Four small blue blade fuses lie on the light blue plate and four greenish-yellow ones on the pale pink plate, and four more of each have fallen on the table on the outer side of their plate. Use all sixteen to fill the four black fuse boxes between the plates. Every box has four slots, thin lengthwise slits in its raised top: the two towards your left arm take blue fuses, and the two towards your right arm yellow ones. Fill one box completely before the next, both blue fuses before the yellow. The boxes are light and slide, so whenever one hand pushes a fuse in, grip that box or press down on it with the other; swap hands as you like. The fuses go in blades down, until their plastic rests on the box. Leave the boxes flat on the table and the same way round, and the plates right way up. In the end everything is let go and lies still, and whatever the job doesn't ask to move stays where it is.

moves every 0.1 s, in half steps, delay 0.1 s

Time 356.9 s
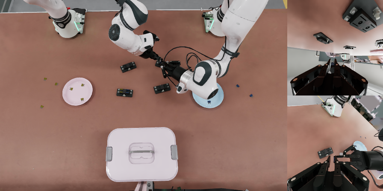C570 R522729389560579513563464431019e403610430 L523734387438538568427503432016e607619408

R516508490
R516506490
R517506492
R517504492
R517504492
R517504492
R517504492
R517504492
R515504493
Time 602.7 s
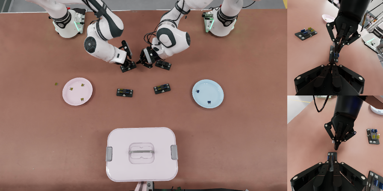C570 R476747395542587527538510408010e390603432 L486750397424565502466457584000e590614424

R480478502 L493494497
R484480502 L493494495
R485482499 L493494495
R488486501 L493494495
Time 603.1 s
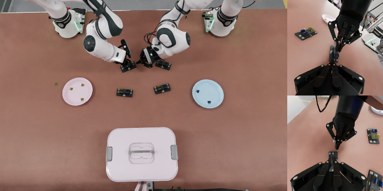C570 R475746395541587526538509408010e390602433 L486750397424565502466457584000e590614424

R490488500 L493494495
R492492500 L493494495
R492492500 L493494495
R494492499 L495494495
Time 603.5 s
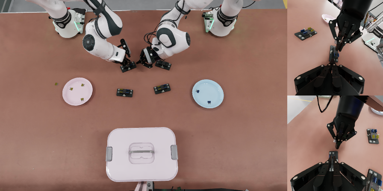C570 R475746395541587526539509408010e389602434 L486750397424565502466457584000e590614424

R494492499 L495496495
R493490497 L495496497
R493490497 L495498497
R493490497 L495500497
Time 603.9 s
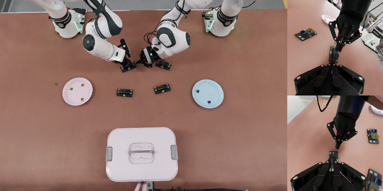C570 R475746395541587526538509408010e389602434 L486749397424565502466458584000e590614425

R494490499 L495500497
R494490499 L497500497
R494492499 L497500497
R494494499 L497500497
R494494499 L497500497
R494496499 L497500497
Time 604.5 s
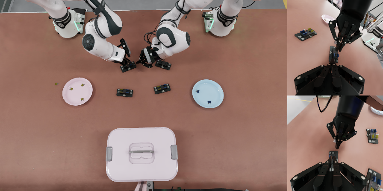C570 R474745395541588525538509408010e389602435 L486749396424565502466458584000e590614425

R494496499 L497500497
R496496499 L497500497
R496494499 L498500498
R496494499
R496494499
R496494499
R496494499
R496496499
R496498499
R496500501
hold
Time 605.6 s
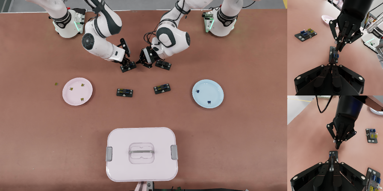C570 R474744395541588525537509408010e389601435 L486749396424565502466458584000e590614425

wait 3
R502506508498498498500 L491512496
R505512515493498497500 L484520493
R509518523491498496500 L477530489500498500500
R514520526487498495500 L473540488
R516522527486496493500 L475544491
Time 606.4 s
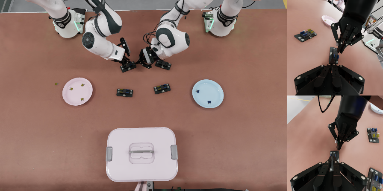C570 R474746398541588523537507407010e389601436 L484750395423564502466457584000e589616424

R516522527486496493500 L479544497
R514518517488496494500 L485534497
R510518510491496496500 L489528498
R511518502495496497500 L493524495
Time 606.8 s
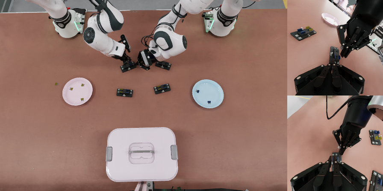C570 R475747401542588520538503407010e390601437 L482754396424564503466456583000e587618422

R510520498 L495524495
R512522497 L497524495
R512524497 L495526497
R512526497 L495526497
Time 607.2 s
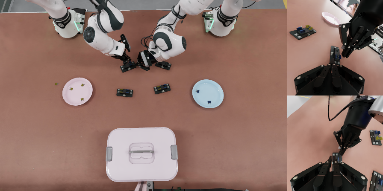C570 R475748401542588520538502408010e390601437 L482755395424565503466456583000e586619422

R512526497 L493522497
R514528497 L493518495
R514528497 L493514495
R514528497 L495512495
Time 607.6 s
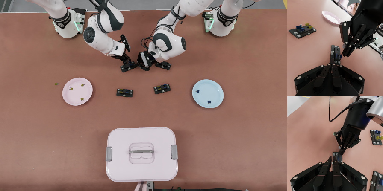C570 R474748402542589520538502408010e390601436 L482757395424565503466456583000e585620421

R516526497 L495510495
R516526497 L495510497
R516524497 L495508497
R518524496 L495508497
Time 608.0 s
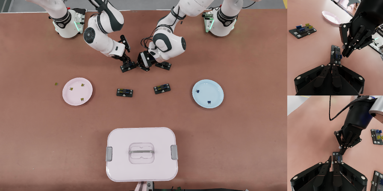C570 R474749402542589520538502408010e390602436 L482757395424565503466456583000e585620421

R518524496 L495508497
R518522496 L495508497
R518522496 L495508497
R518520496 L495508497
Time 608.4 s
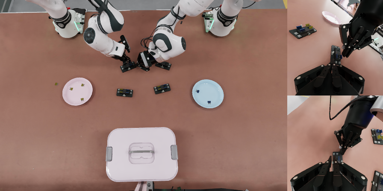C570 R474750402542589520538502408010e391602435 L482757395424565502465457583000e585620421

R518520496 L496508499
R518520496 L498506498
R518520496 L500506498
R518520496 L500506498
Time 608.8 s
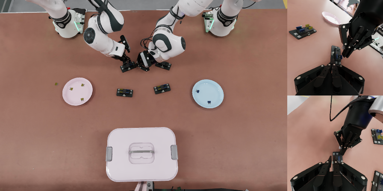C570 R474750402542589519538502408010e391602435 L481757395424565501465458584000e584621422

R518520496 L500506500
R518514496 L500506500
R516508497 L500506500
R514502497 L500506500
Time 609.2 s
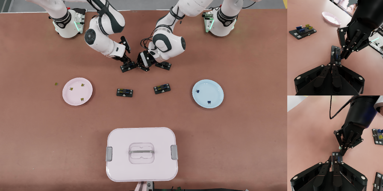C570 R475752402543588519539501408010e392603433 L481757395424565501465458584000e584621422

R512498497 L500506500
R509496496 L500506500
R507496496 L500506500
R507496496 L500506500
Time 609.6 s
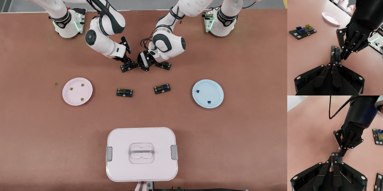C570 R475753402543588519539501408010e392604432 L481757395424564501466458584000e584621422

R507496496 L502506500
R507496496 L502506500
R507496496 L502506500
R508496498 L502506500
R506498499 L502506500
R504498499 L502506500
L502506500
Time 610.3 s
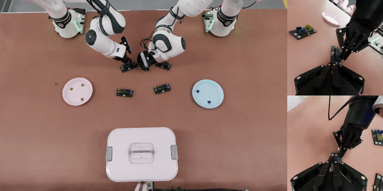C570 R476752401543588519539501408010e392604432 L481757395423564501466458584000e584621422

L502506500
R504500499 L502506500
R503500497 L502506500
R505500495 L502506500
R505500495 L502506500
R503502495500500500494 L502506500
R502502498500500500494 L502506500
R500502498500500500495 L502506500
L502506500
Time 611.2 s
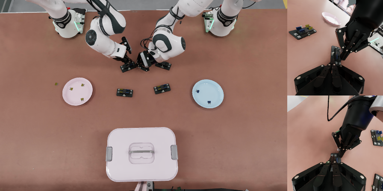C570 R477752401544588519539501408004e392604432 L481757395423564501466458584000e584621422

L502506500
L502506500
L502506500
L502506500
L502506500
L502506500
L502506500
L502506500
L502506500
L502506500
L502506500
L502506500
L502506500
L502506500
L502506500
L502506500
L502506500
L502506500
L502506500
R500498502 L500500500
R500494502 L500496500
R500494502 L500490500
R500494502 L500482502
R500494502 L505476503
R500494502 L512468506
R500494502 L516464509
R500494502 L521458510
R500494502 L523454511
R500494502 L527450512
R500492502500500500514 L528450514
R500492502500500500506 L530450514
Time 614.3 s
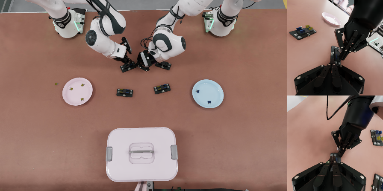C570 R477752400544588519539500408005e392604432 L482756395423564501466458584000e585620422

R498488502500500500505 L530450514
R497484503500500500493 L528450514
R495476503 L525454513
R493470504 L523456511
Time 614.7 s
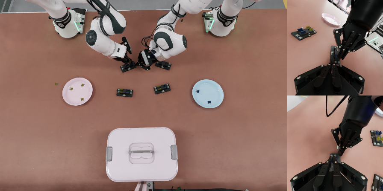C570 R477752400544588519539500408011e392604432 L483755396424565501466459585000e586618423

R491464504 L521460512
R487460507 L519462512
R481460508 L517462511
R477462509 L517462511
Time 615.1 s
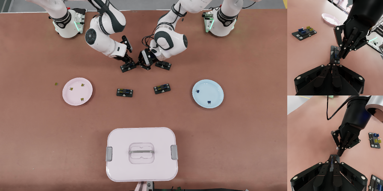C570 R478748400545587519540499408011e391603434 L483754396424565501466459585000e586618423

R474472510 L517462511
R469482507501504506500 L517462511
R464490504501504506500 L517462511
R461494501 L517462511
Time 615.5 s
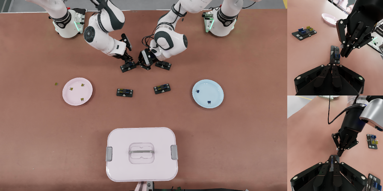C570 R477745400545587519540499408011e390601437 L484754396424565501466459584000e587617424

R459498499 L514462509
R461496501 L512468506
R467494501 L507478503
R472492504 L502488502
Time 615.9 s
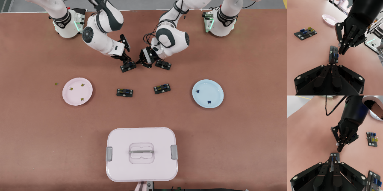C570 R475746399544588519539500408011e390600437 L485750397424565501465457583000e588615425

R475492506 L500494500
R477492505 L498496500
R477492505 L498496498
R477492505 L498496498
R477492505 L498496498
R477492505 L498496498
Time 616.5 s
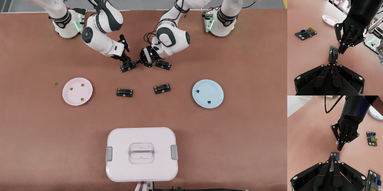C570 R475746399544588519538500408011e389600438 L486750397424565501465457583000e589614426

R479492505 L498496498
R484494503 L498496498
R493496504
hold
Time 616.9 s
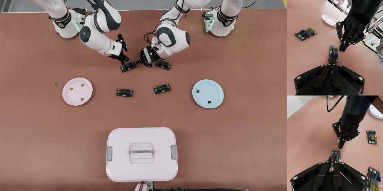C570 R472744399544588519538501408011e388599440 L486749397424565501465458584000e589614426

R502502502
R504504501
R504504499
R504504499
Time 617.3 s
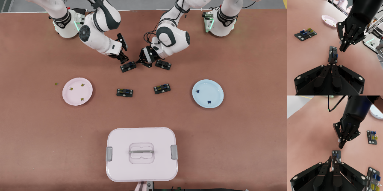C570 R472744400543588519539500408011e388599440 L486749397424565501466458584000e589614426

R504504499
R504504499
R504504499
R504504499
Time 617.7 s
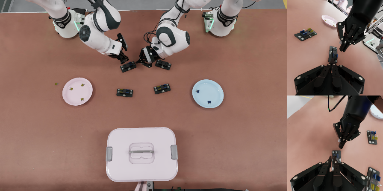C570 R472744400543588519539500408010e388599440 L486749397424565501466458584000e589614426

R504504499
R497492497 L500496500493504497500
R492478494 L500492500489510496500
R472460484501506506518 L498482500476522495518
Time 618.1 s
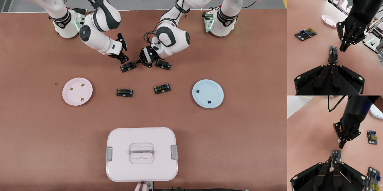C570 R472744400543588519539501408010e388598441 L486749397424565501466458584000e589614426

R454444476501512512518 L496474499468532495518
R431440466501516514517 L494468499464536494517
R414444464499518515500 L492464500466534495505
R406452464499516515500 L492466500468532495500
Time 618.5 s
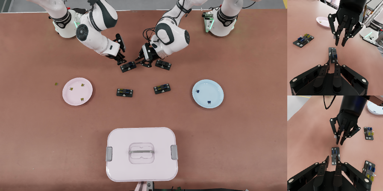C570 R465738395539590518532505406028e384596445 L485745396426567504479472594018e590612428

R402464465499516515500 L492468500470530496500
R402472465499514513500 L492472500470530496500
R403478462499514513500 L491472498472530496500
R426482471498510509500 L494480499477524497500
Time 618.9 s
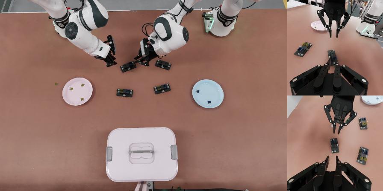C570 R453735390534593516525507404028e381594451 L484740395428569505490483598018e591610431

R428484471498510509500 L492480500479522497500
R426486470498512509500 L489480498479524497500
R416488465498514511500 L485478497476526495500
R430488471498510509500 L487482499481520498500
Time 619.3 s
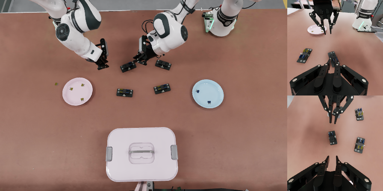C570 R441735385530595513519508402028e379593453 L482737395430571506503494600018e592608432

R429490469498510509500 L483480496481520498500
R427492467498512509500 L480480494481522498500
R418494463498514509500 L477478491479526497500
R432494470497510507500 L479484490483520498500
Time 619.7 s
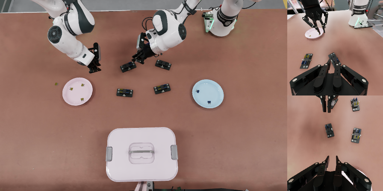C570 R430735379525596512513509401028e377593453 L481734394431572508515503599018e592607433

R430496471497510507500 L479484488483520498500
R427498469498512509500 L477486487481522498500
R420502465498512511500 L474484485481524498500
R434500470497510507500 L477486489485518499500
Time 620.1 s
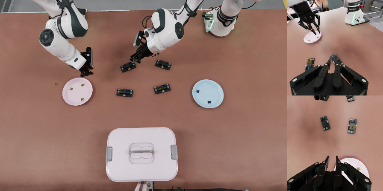C570 R417736374520597509505509400028e375593452 L478730393434575508528514595018e592607434

R433506468497510507500 L479488490485520499500
R431512466497512507500 L480490492485524499500
R423518460498514509500 L479490490484528500500
R439518465497510507500 L482492492488522501500
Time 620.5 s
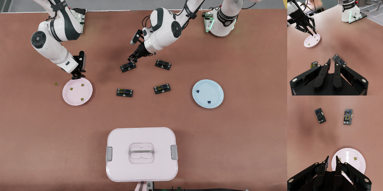C570 R406737369516598508498508400028e373593451 L476728391436576509538522590018e591607435

R440528460497510507500 L482494494486524501500
R439536454495512507500 L483496496484526500500
R431542448496514509500 L483498496482532500500
R449538454497510507500 L485500495486526501500
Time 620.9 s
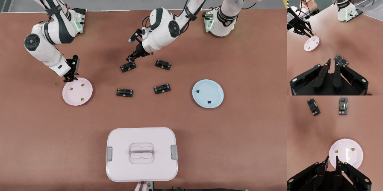C570 R395739366512599506492507401028e372593448 L474727390437577509547528584018e591607435

R453540455497512507500 L487502495484528502500
R461540453495512507500 L488504494484530500500
R463540453495512507500 L489506496482532500500
R470536459497510505500 L491508496485528499500
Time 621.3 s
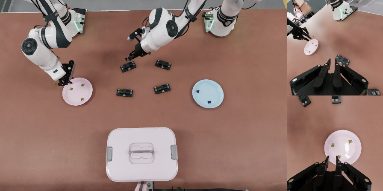C570 R388743363508600505486506401028e370594444 L473726390439578510555533576018e591607435

R477536462497510505500 L491508498490520500500
R484536465495510505500 L491510498496512501500
R487534468495510505500 L491510498498508500500
R491532471495508503500 L491510498498508502500
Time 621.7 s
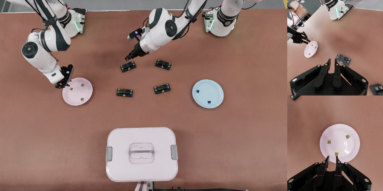C570 R384748360504600503479504402028e369596439 L473725390440579511560536571018e591607435

R494530473495506503500 L491510498498508502500
R498524474497504503500 L491510498500508502500
R501524475497504503500 L491510498500506502500
R503526475497506503500 L491510498
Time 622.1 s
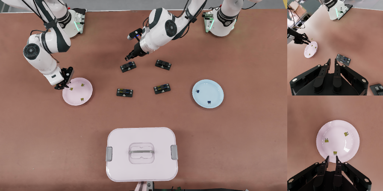C570 R382750360502600502476503403028e369597437 L473725390440579511561537570018e591607435

R505526476495506503500 L493510495
R505522476 L493510495
R507518478 L493510495
R506514480 L493510495
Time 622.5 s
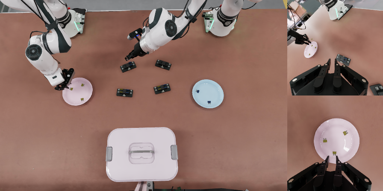C570 R382752359500600501473501404028e369598435 L473725390440579511561537570018e591607435

R506512480 L493510495
R505510478 L491508496
R506510480 L489508498
R506510480 L488508501
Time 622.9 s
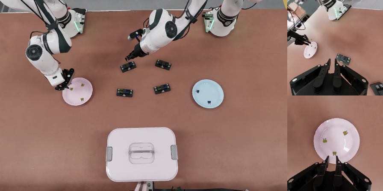C570 R382752359500600501473501404028e369598435 L474726390440579512563537569018e591608435

R506510480 L490506502
R506510480 L492504502
R506510480 L492504500
R504510483 L494504499
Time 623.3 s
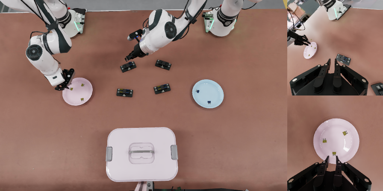C570 R382752358500600500473500404028e370598434 L473726390440579513563537568018e591608434

R503510487 L494504499
R502508491 L494504499
R499504496 L494504501
L494504501
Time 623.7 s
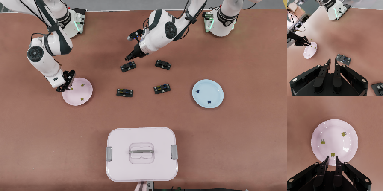C570 R382753357500600500473500404028e370599433 L473726389440579512563537568018e591608434

L494504501
L494504501
L494502501
L494502501
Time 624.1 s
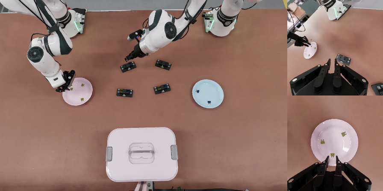C570 R382753357500600500473500404028e370599432 L473727390440579513563537568018e590608434

L496502499
hold
hold
hold
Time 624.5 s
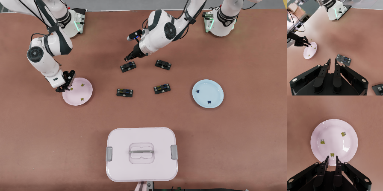C570 R382753357500600500473500404028e370599432 L472727390439579513563537569018e590608434

hold
hold
R498510500
R498518502
R498526502500502500500
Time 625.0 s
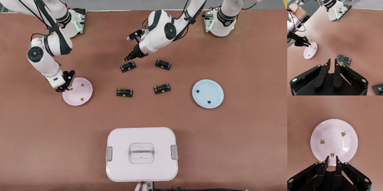C570 R382754357500600500473500404028e370599432 L472727390439578513562537569018e590608434

R499526504
R499526504
R501522504
R500518502
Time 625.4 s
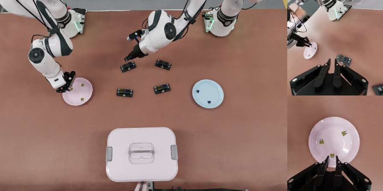C570 R382757357500600500473500404028e370600430 L472727390439578513562537569018e590608434

R502516502
R502512500
R502510500
R502508500
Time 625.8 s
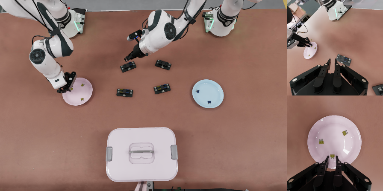C570 R382758357500600500473500404028e370601428 L472727390439578513562537569018e590608434

R502508500
R502508500
R502508498
R502510498
R502510498
R502510500
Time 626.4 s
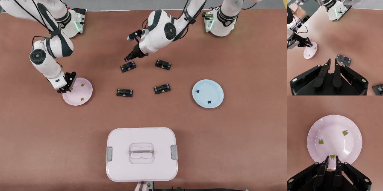C570 R382759357500600500473500404028e370601428 L472727390439578513562537569018e590608434

R502508500
R502508500
R500508500
R500508500
R500508500
R500508500
R500508500
R500508500
R500506500
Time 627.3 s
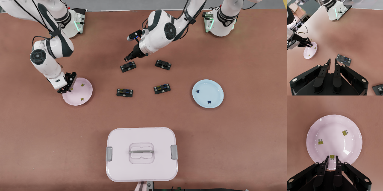C570 R382759357500600499473500404028e370602428 L472727390439578513562537569018e590608434

R500506500
R500506500
R500506502
R500506502
R500506502
R500504502502500500472
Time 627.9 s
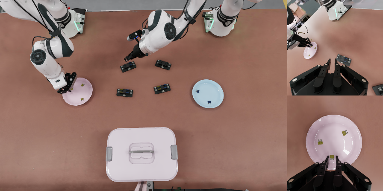C570 R382759357500600499472500404028e370602427 L472727390439578513562537569018e590608434

R500502502502500500472
R500502502502500500473
R498502502502500500484
R498502502502500500484
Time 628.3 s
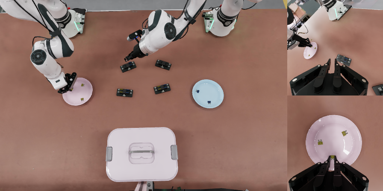C570 R382759357500600499472500404017e370602427 L472727390439578513562537569018e590608434

R498502502502500500484
R500488502
R501474504
R510452506509492494490
R520428508514484489490
R546404514520474479490
R566382520522468470490
